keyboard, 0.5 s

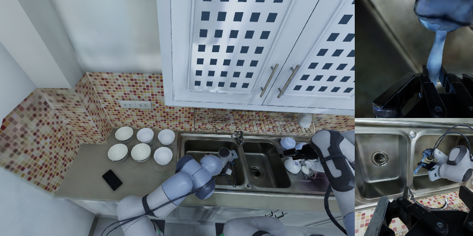R 590 778 415, -32 91 25, -95 -32 -3, 88. L 415 1253 618, 30 93 24, -85 14 51, 24. Camera 1345, 0 74 67, 100 0 0

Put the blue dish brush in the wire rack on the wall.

L> r4 s2 x24
